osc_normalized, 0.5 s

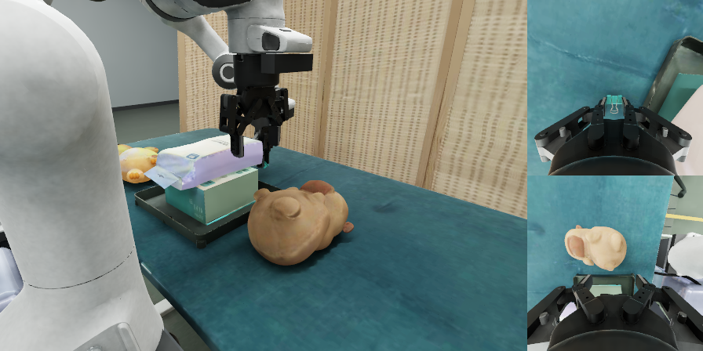R 305 -215 203, 0 0 -100, -100 -4 0, 85. L 560 27 56, 0 0 -100, -94 -35 0, 29. Camera -55 -596 364, 65 66 -38, 71 -70 0

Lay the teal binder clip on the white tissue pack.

[0.000, 0.000, 0.000, 0.000, 0.000, 0.000, -1.00, -0.025, -0.077, 0.331, 0.000, 0.000, 0.000, 1.00]
